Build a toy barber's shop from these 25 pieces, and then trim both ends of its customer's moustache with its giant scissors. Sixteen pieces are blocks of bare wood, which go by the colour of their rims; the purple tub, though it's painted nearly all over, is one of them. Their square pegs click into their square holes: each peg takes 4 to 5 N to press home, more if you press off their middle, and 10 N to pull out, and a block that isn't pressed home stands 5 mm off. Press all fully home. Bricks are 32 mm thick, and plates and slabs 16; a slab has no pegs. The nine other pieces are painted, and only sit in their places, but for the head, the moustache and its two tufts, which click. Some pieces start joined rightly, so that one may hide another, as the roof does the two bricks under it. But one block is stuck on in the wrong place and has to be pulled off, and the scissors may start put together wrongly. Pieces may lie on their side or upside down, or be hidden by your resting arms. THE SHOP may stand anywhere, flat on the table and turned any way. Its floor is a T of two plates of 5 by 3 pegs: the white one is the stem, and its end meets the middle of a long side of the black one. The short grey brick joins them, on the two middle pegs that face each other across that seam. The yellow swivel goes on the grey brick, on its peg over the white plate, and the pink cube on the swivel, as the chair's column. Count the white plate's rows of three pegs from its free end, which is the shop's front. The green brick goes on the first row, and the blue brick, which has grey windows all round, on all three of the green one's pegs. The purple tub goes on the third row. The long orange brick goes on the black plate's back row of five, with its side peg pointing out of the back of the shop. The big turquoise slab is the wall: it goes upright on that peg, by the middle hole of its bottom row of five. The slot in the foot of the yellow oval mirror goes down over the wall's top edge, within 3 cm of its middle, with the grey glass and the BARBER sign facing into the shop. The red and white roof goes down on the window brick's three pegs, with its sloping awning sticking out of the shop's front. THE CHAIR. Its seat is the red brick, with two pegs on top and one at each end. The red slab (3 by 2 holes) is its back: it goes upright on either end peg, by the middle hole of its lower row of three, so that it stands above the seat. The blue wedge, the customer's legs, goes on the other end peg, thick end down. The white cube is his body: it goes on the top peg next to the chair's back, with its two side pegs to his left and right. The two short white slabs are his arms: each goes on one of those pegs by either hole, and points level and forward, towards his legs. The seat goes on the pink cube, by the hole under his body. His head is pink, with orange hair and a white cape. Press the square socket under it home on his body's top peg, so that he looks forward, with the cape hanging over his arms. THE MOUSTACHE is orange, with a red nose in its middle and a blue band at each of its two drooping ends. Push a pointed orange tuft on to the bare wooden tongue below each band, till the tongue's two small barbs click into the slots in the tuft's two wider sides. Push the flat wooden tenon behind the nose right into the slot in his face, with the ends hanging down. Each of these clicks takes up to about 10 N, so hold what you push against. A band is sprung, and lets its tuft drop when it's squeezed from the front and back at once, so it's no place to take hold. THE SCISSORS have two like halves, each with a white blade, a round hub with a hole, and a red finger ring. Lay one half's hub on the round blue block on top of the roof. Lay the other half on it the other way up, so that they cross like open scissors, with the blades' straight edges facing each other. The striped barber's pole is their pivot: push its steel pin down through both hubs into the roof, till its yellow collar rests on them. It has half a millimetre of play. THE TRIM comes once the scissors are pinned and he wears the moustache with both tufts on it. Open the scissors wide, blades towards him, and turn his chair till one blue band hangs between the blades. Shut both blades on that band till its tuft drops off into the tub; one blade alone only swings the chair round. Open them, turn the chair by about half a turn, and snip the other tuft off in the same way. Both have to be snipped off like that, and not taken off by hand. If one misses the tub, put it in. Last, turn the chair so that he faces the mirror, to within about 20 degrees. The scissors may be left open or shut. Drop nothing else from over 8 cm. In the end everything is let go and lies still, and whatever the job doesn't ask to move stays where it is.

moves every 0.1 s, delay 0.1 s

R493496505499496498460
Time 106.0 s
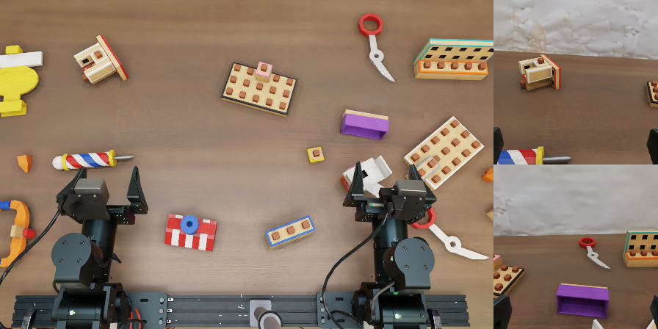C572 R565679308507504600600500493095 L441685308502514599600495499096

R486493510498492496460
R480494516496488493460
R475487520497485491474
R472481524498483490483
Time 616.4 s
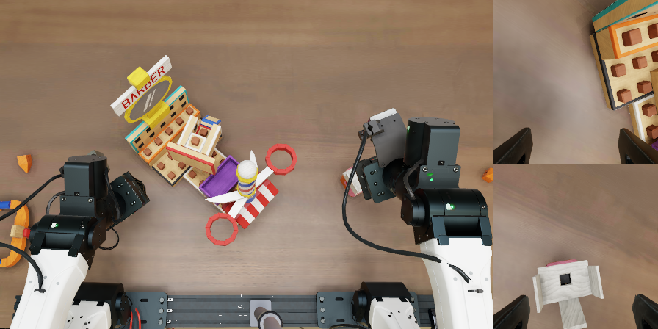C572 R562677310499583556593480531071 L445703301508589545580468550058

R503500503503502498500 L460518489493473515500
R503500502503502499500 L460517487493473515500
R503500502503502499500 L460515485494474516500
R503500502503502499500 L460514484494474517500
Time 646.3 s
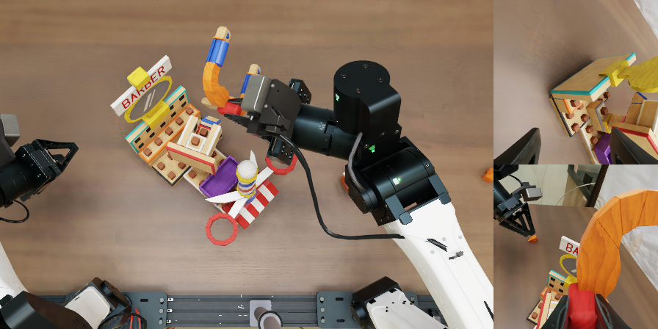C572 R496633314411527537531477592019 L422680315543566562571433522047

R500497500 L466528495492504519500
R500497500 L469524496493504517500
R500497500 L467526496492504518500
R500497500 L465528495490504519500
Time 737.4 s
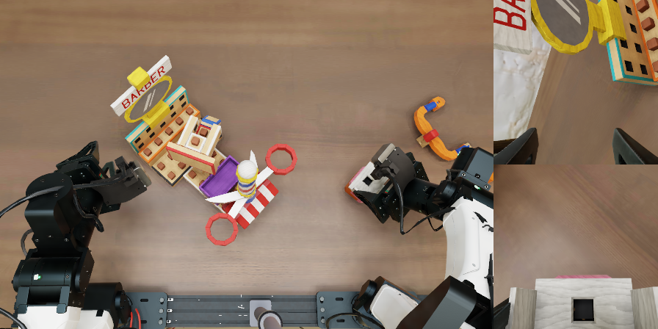C572 R564702308447569548568501574081 L439675312501549587533582454061

R496456505499502505490 L500500500500500500518
R489455506493504512490 L500500500499500500510
R485458508487507517490
R485462508483510521490
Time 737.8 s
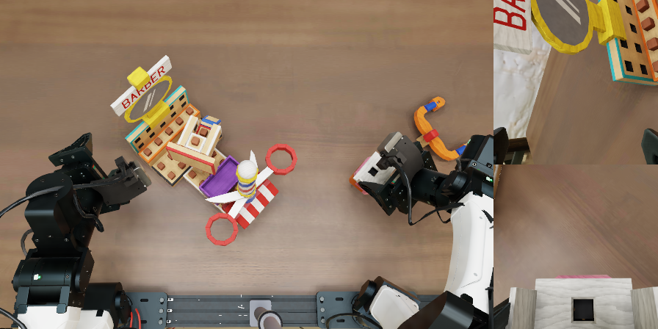C572 R564694310447569549568499574081 L439675312501549587533582454089

R485467507480511522490 L511493503501505498500
R485468507479512523490 L521485505502510497500
R486469507481512521490 L528473510505513495500
R487469506483511520490 L532462512508515494500
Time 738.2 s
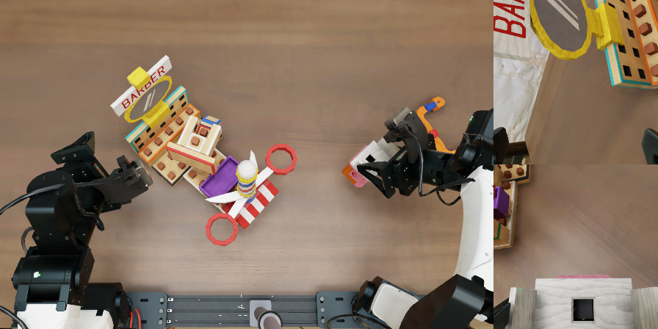C572 R561685315440568543572522565081 L441674313504549587533582452089

R488471505484510518490 L531459514510515493500
R488470505484510518490 L533458513510516492500
R488470506484510518490 L536458512509518492500
R488471505486509517490 L535462509508517492500
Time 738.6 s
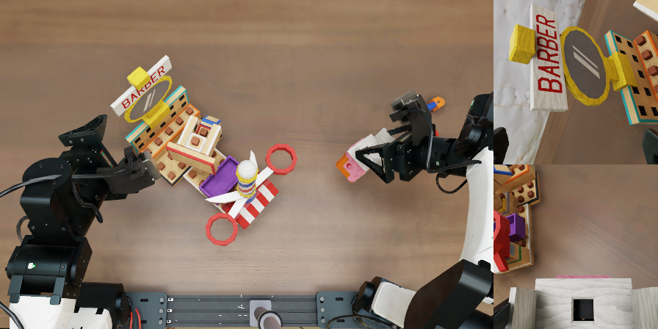C572 R559680318436566539574540555081 L449665317519543588530583453089

R488471505486509518490 L536462508508518492500
R488470505485509518490 L537462507507518492500
R489471505486509517490 L534464507507517493500
R489470506486509517490 L536460507507518492500
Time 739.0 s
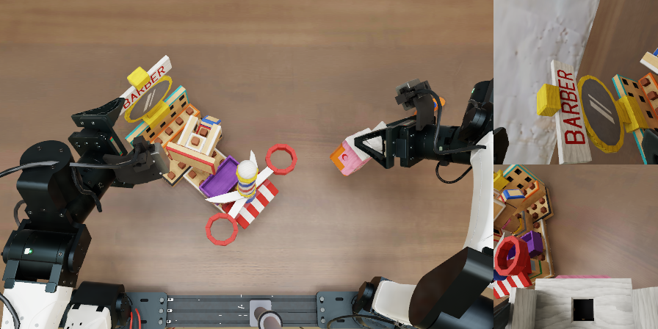C572 R557676321431563537572554544081 L459656320536537586528583452089

R488469505485509518490 L537461506507518492500
R489470505486509517490 L535463504507517492500
R489469505485509518490 L536463504507519492500
R489468506484510519490 L537463505507520492500
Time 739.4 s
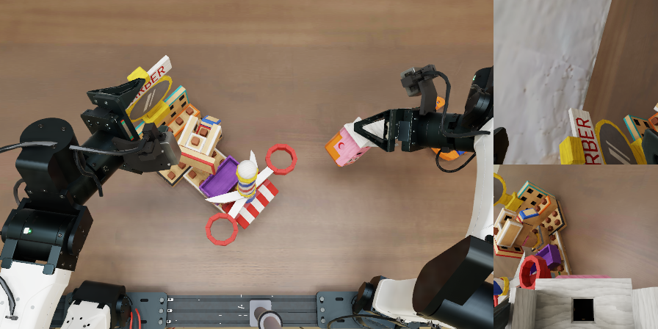C572 R555671324427559535569565532081 L468647322551531580525584451089

R490470505485508517490 L534468505506517493500
R489468506484509519490 L538471504507519492500
R488466506482510520490 L541475504508521491500
R487463508481511522490 L545487506507524490500
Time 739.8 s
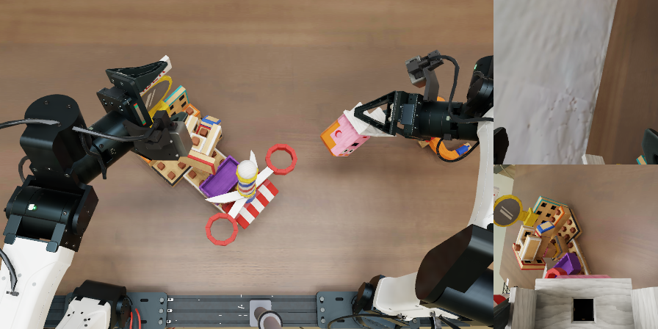C572 R554666327424555534562576518081 L478640325565525572522584451089

R486462509480511522490 L546497506506525490500
R489468505484509518490 L534498502505519492500
R490469505484509518490 L534499500505519492500
R491469506482510519490 L536498501506520492500
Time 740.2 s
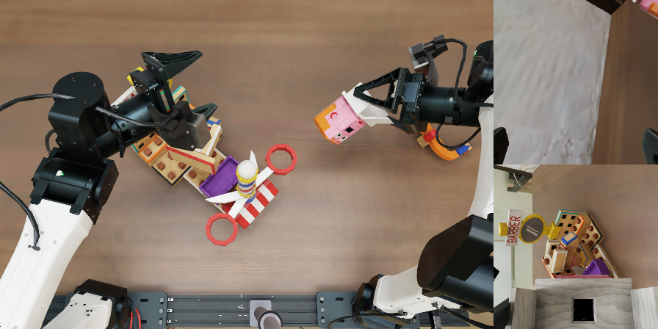C572 R551660331420549533553585501081 L489640329580517558519584449089

R491466511482511520490 L543498504507523491500
R491465514482511521490 L544497506508524490500
R491465513481512521490 L543493505509525489500
R491464513481512521490 L543489504510525489500
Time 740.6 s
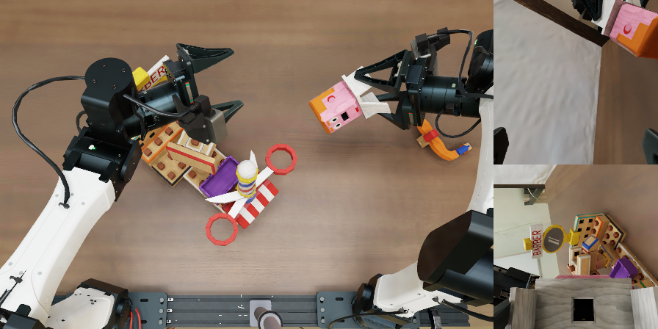C572 R550655334417544534540590482081 L500645332591510541515584448089

R492466512481511521490 L540488502510524489500
R492467510483510519490 L535491500509521490500
R494472507487507516490 L524491497507516493500
R495474506490506513490 L520490496506512494500
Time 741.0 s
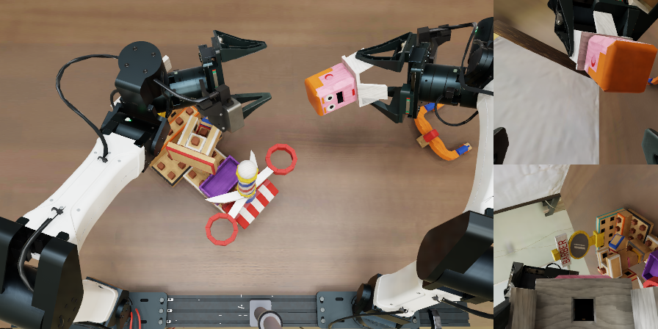C572 R548651338415538536524590463081 L512646335598500522511586449089

R496474505493505512490 L519489496505510495500
R496474504495504511490 L519493498504509496500
R496474502497503510490 L517498499502507497500
R496475500499502508490 L514500500501505498500
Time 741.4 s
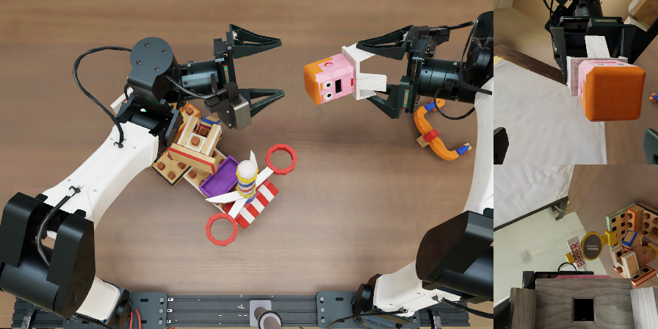C572 R547649340414536537516587453081 L517644335599494512511588453089

R496475499500501507490 L513499499500503499500
R496476498501501507490 L513497500
R496475497501501507490 L513498500
R497475497501501506490 L513501502
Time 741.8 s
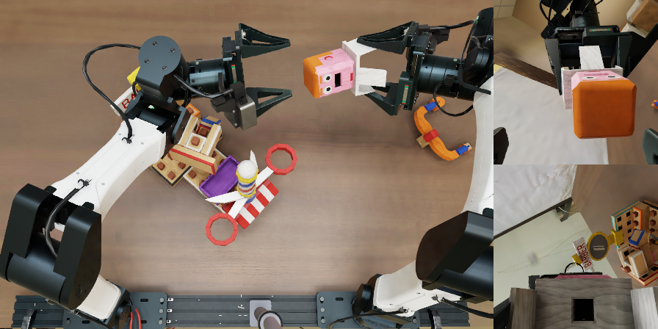C572 R547648341414534538512586450081 L520643335599493509511588455089

R496477495502500506490 L510504503
R496477494503499505490 L508506504
R496477494503499505490 L505505504
R496478493503499504490 L505504504
